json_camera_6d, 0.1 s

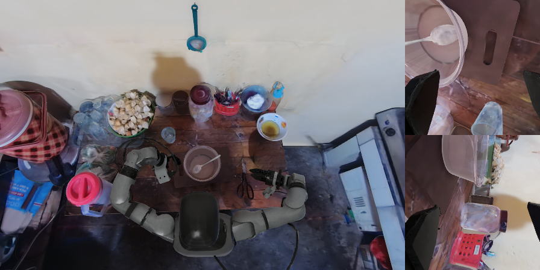R 225 172 982, -91 -20 36, -25 -42 -87, 79. L -137 138 970, 38 35 86, -90 35 25, 77. Camera 1114, -1 -38 -92
{"right": {"position": [0.225, 0.172, 0.982], "rotation": [-0.320, 0.888, -0.331, -0.253, -0.417, -0.873], "gripper": 0.079}, "left": {"position": [-0.137, 0.138, 0.970], "rotation": [0.211, 0.866, -0.452, -0.902, 0.351, 0.252], "gripper": 0.077}}

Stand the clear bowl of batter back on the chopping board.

{"right": {"position": [0.225, 0.172, 0.982], "rotation": [-0.320, 0.888, -0.331, -0.253, -0.417, -0.873], "gripper": 0.080}, "left": {"position": [-0.137, 0.138, 0.968], "rotation": [0.207, 0.859, -0.469, -0.899, 0.356, 0.256], "gripper": 0.080}}
